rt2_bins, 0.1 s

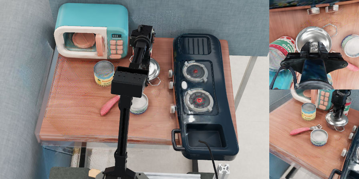R 417 -29 59, 1 -1 -100, -100 1 -1, 17. Camera -374 -77 1102, 55 6 -83, 11 -99 0

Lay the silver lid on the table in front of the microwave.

0 129 127 130 128 127 127 255
